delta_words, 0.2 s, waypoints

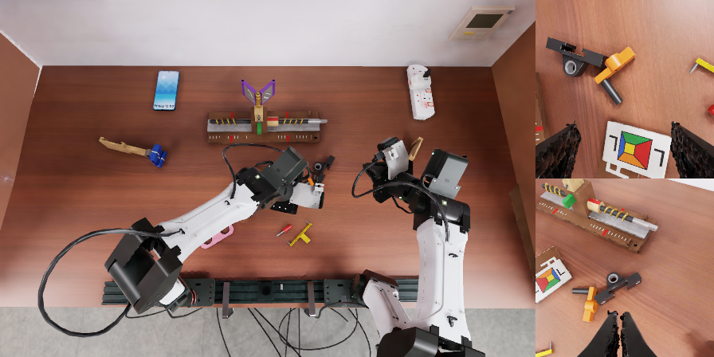R 247 691 257, -44 64 63, 85 8 52, 0. L 77 781 222, 44 88 20, -18 30 -94, 60. Camera 903, 0 95 31, 100 0 0

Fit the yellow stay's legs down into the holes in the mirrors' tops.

L right 19 down 11 near 29 tipnear 3 cw 11 tipleft 5 open 1
